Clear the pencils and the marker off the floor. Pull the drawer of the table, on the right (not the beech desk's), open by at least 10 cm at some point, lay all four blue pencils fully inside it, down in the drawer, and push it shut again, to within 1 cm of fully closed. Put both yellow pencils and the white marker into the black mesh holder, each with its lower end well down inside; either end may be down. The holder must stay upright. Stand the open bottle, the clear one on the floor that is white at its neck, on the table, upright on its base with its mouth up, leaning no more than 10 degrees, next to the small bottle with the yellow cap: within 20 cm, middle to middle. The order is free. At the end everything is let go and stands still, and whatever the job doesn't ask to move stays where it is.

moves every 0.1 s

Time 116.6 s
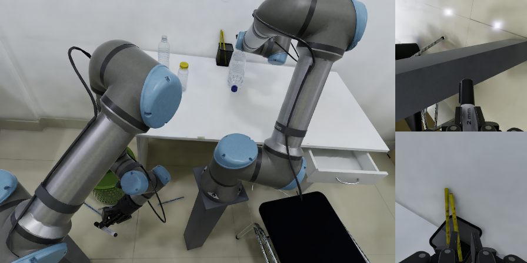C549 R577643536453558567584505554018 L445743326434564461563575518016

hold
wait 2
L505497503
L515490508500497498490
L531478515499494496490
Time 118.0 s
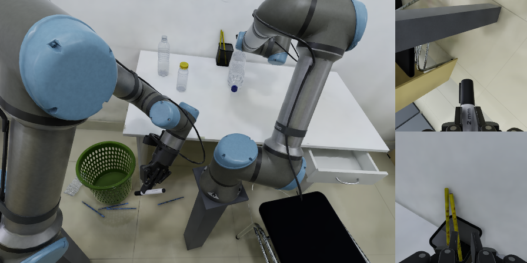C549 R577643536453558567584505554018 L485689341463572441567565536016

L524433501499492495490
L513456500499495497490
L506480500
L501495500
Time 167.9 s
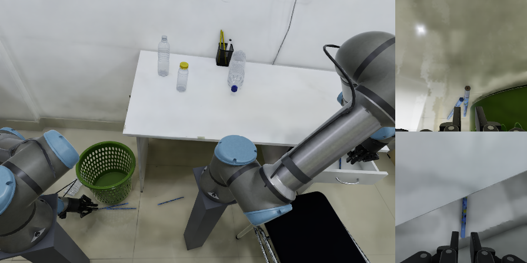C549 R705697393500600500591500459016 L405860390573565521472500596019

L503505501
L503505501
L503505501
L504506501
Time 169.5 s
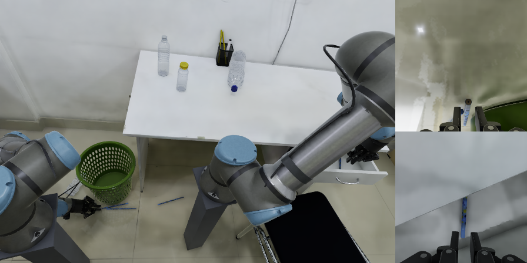C549 R705697393500600500591500459016 L408865391573565522472500596019

L502502501
L502503501
L502502501
L502503500
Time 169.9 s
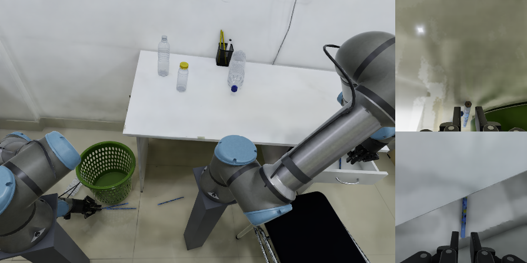C549 R705697393500600500591500459016 L409866391573565522472500596019

L502502500
L500501500501500500482
L500500500500500500482
L500500500500500500483
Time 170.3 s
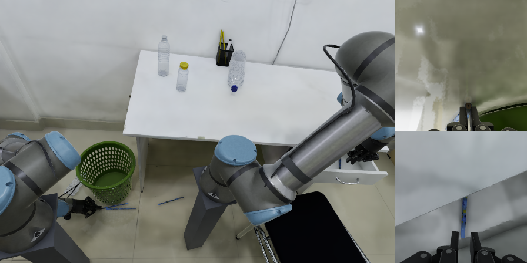C549 R705697393500600500591500459016 L409867391573565522472500596006

L501500500500500499495
L500500500500501500495
L500500500500500500495
hold
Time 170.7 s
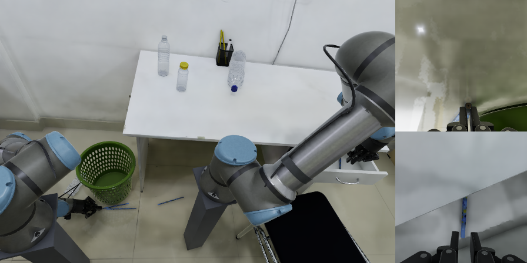C549 R705697393500600500591500459016 L409867391573564521472500596006

hold
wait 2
L499497499
L498494498
L497490497
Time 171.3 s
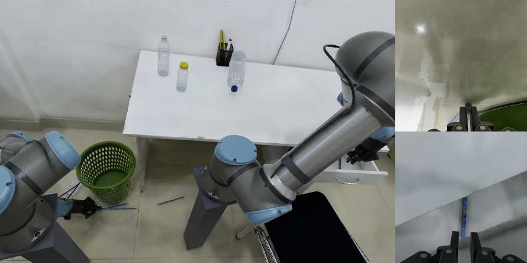C549 R705697393500600500591500459016 L409865391574564521472501596006

L496488497
L496487495
L495487495
L496492497
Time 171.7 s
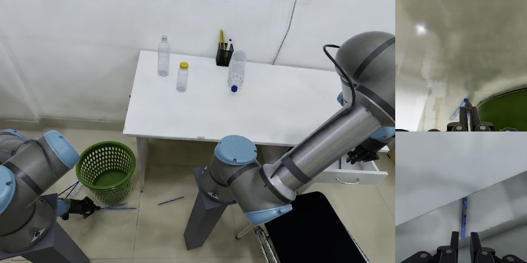C549 R705697393500600500591500459016 L408861389574564521472501596006

L497497499
hold
hold
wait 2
L499494496498502499495
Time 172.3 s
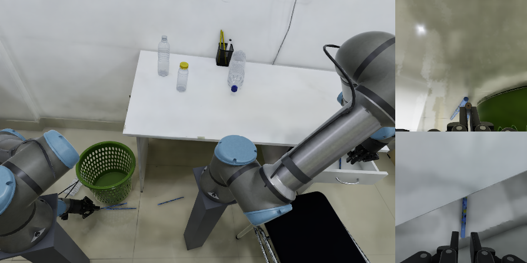C549 R705697393500600500591500459016 L407861388574564521472501596006

L500476483490506496495
L502447464480512491495
L503415446471518488495
L504388433467523486495
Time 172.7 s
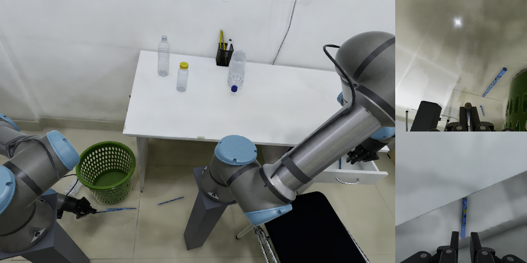C549 R705697393500600500591500459016 L408839374582557492489528595006

L503370427467526486495
L502367430471526487495
L500383442477522490495
L499420462485515493495
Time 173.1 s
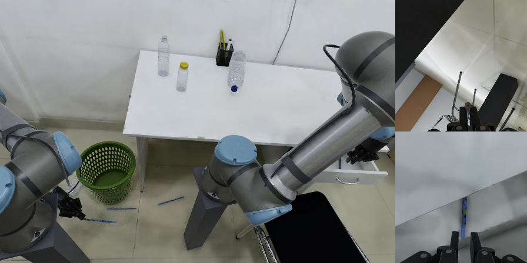C549 R705697393500600500591500459016 L409795351580535451522558578006

L499463483493507497495
L499491496
L500499500
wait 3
L498496503
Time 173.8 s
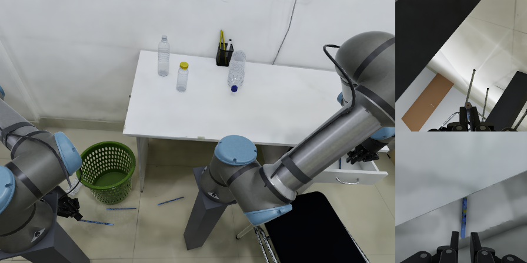C549 R705697393500600500591500459016 L409789348578532447526560575006

L494486513501502500495
L490470527501505499495
L488452542502507499495
L490435554502509499495
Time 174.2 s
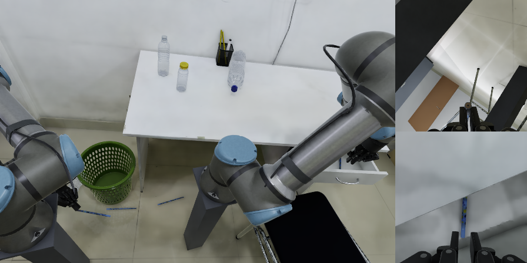C549 R705697393500600500591500459016 L405777359575532443531559574006

L498418563502510499495
L512403566502512498495
L526391565502512498495
L541382558503513498495
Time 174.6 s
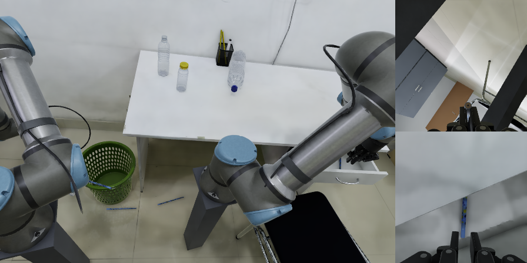C549 R705697393500600500591500459016 L411742381567532433543557570006

L554377546502513498495
L562378531502513497495
L566384516501512497495
L563396504502510498495
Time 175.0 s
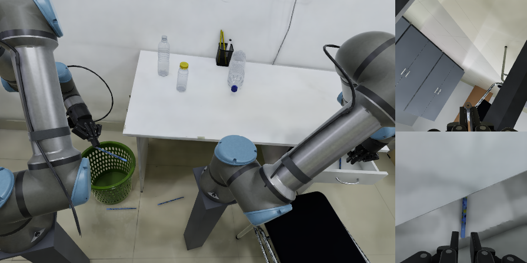C549 R705697393500600500591500459016 L433699392557531424556554563006

L556412496501508498495
L543434491501506499495
L527459492500504499495
L511482496
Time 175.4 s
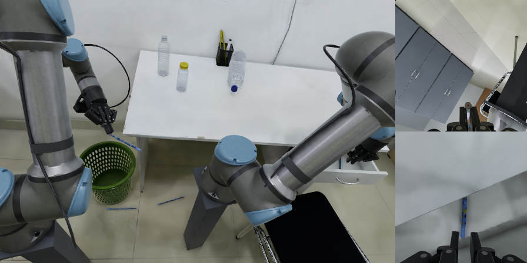C549 R705697393500600500591500459016 L447676389551531420561552560006

L503495499
hold
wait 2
L506499517506499500495
L522493557519496500495
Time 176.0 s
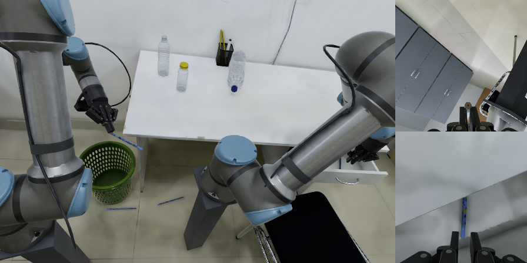C549 R705697393500600500591500459016 L448676393552535422561550562006

L544477605535493498495
L562451632544492494495
L544460588530495495495
L542452572526497494495
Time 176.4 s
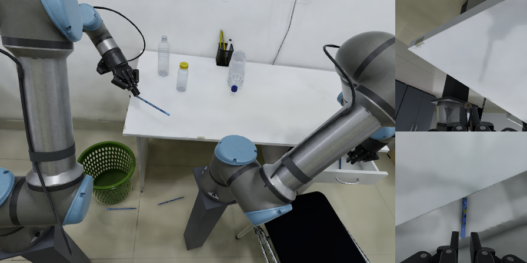C549 R705697393500600500591500459016 L466662430560560447556515581006

L531461547518498495495
L527466540516499495495
L507491509504499498495
hold
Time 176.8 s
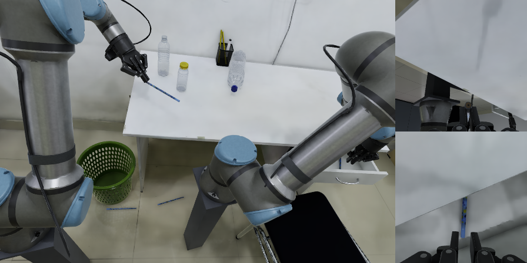C549 R705697393500600500591500459016 L473653440564564458556500583006

hold
hold
hold
R490493500497499500500
R467475498489496500500
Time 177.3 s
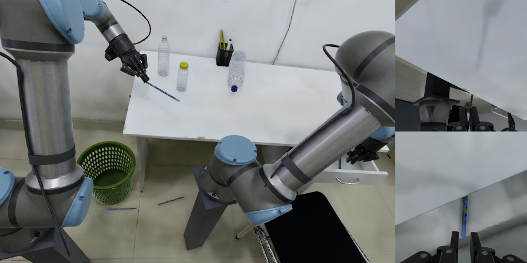C549 R704696393500600499591500459016 L473653440564564458555500583006

R439454493479492500500
R424440485473489499500
R429441479474488497500
R451457482481491497500
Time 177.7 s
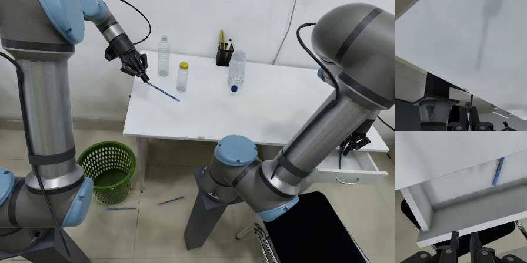C549 R678676388503595468596487473016 L473653440564564458555500583006

R477480491491495498500
R494496498
hold
hold
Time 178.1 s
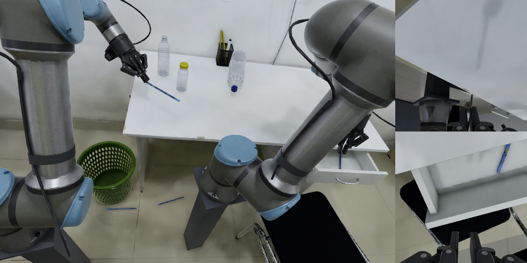C549 R675673386505593463596485476016 L473653440564564458555500583006

hold
R497500505
R489499518501497502500
R477497538503493503500
R462496558505489505500
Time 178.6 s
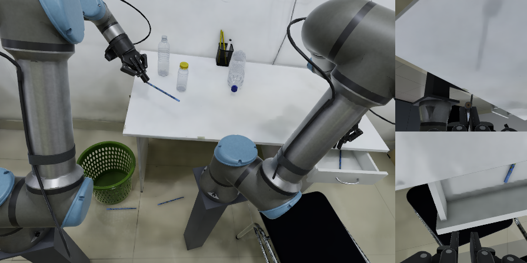C549 R670672395505594466597488481016 L473653440564564458555500583006

R446494573506486506500
R428493582506484509500
R411491586507481510500
R395489584507479512500
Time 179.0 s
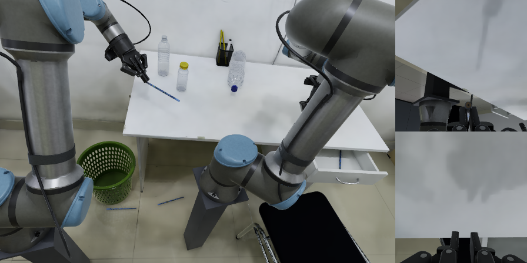C549 R643669425501597475600500502016 L473653440564564458555500583006

R380487578506477513500
R367485567505477514500
R357483552504476515500
R352481534502476516500
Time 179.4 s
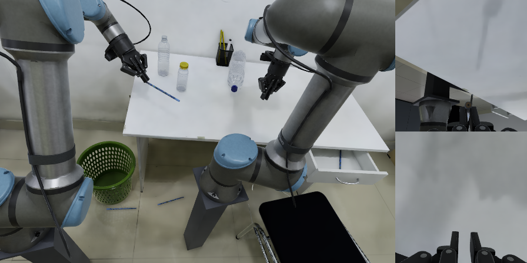C549 R595664449490597480594516531016 L473653440564564458555500583006

R352480517500475516500
R356479500499476516500
R364478484498476515500
R376478470497478514500
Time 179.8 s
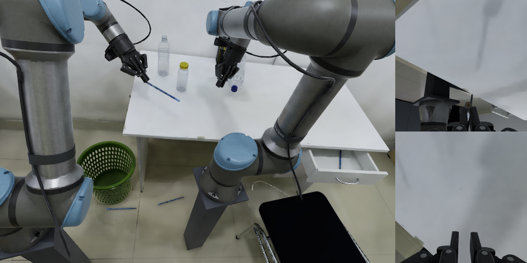C549 R549657450479594475578532555016 L473653440564564458555500583006

R390479461495479512500
R407480457495482511500
R423482457495484509500
R441485461496487507500
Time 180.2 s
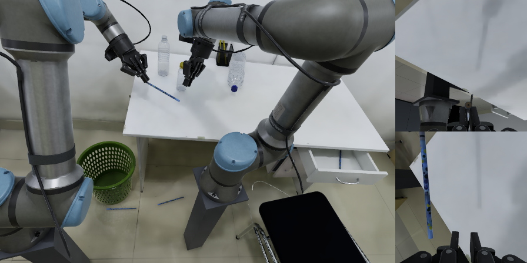C549 R510649434473589463555546570016 L473653440564564458555500583006

R458489468496490505500
R476493480497494503500
R490497491
R498499498
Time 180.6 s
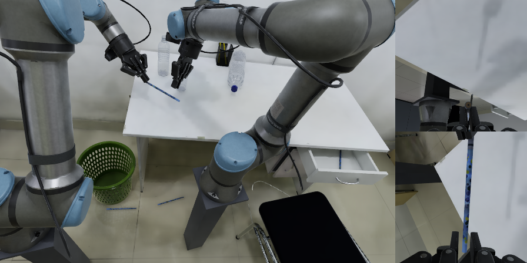C549 R502647427473586458548550572016 L473653440564564458555500583006

hold
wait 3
R499504498500500500506
R499509496500500500506
R499513494500500500506
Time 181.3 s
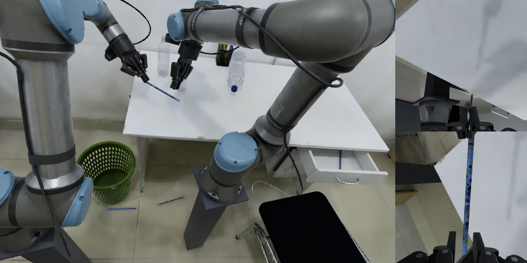C549 R501648427472586458548550572022 L473653440564564458555500583006

R499514493
R498514493
R498514493
R498513494
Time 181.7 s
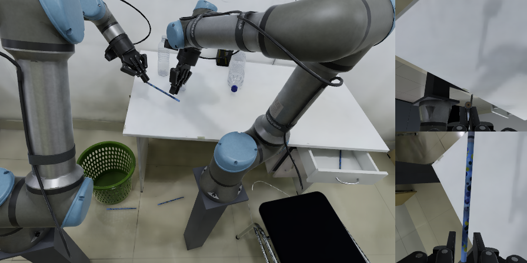C549 R501653424472587458548550572022 L473653440564564458555500583006

R497513494
R497511495
R498510495
R499506497500500500478
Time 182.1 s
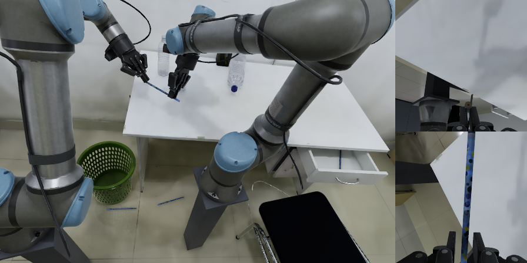C549 R500656423472587458548550572022 L473653440564564458555500583006

R499504498500500500478
R500502499500500499478
R501502499500500499493
R501501499500500499494 L500500500500500500514
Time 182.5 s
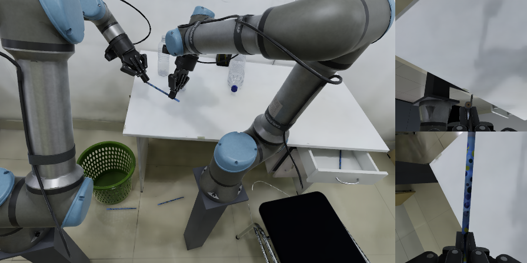C549 R499656423473587458548550572006 L473653440564564458555500583006

R501501499500500500494 L500500500500500500513
L500500500500500500513
hold
R500498500 L498496502
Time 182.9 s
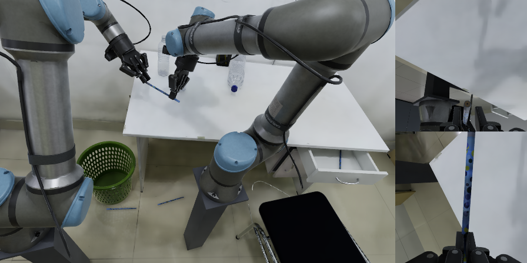C549 R500657422473587458548550572006 L473653440564564458555500583019

R500497500 L495492503
R500497500 L495492503
R499494501 L496491503
R499491501 L496488503
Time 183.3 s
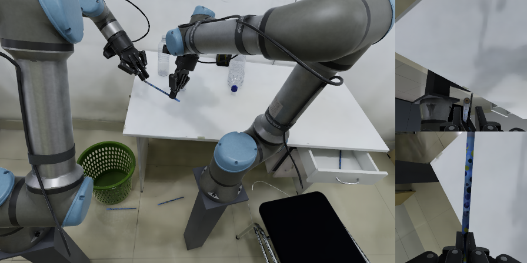C549 R500656422473587458548550572006 L472650441564564458555500583019

R499491501 L496487504
R500490501 L496487503
R500489501 L497486502
R500489501 L497487502
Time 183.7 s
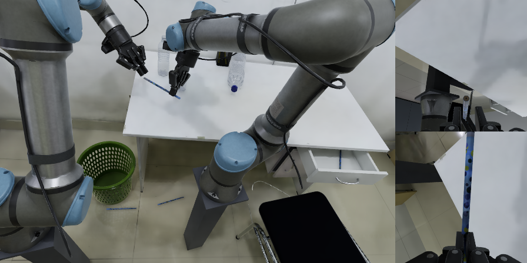C549 R500652422473587458548550572006 L471646442564564458555500583019

R499489500 L498487501
R499487500 L498486502
R499489501 L499489501
R500495501 L499494501
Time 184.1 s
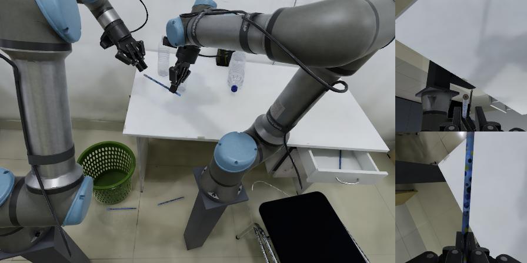C549 R500648422473587458548550572006 L470642443564564458555500583019

hold
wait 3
R507501504500503498494
R528503513502509494494
R560507523506519487494
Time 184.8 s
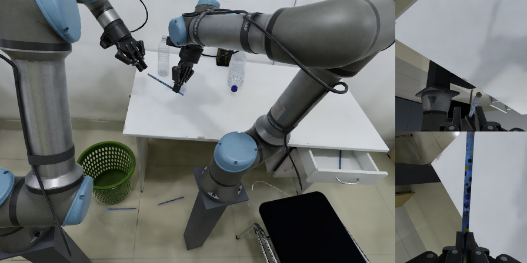C549 R506649425474589461555546569006 L470641443564564458555500583019

R594509529509528481494
R621509527510536476494
R641506518510541473494
R653502502510545470494
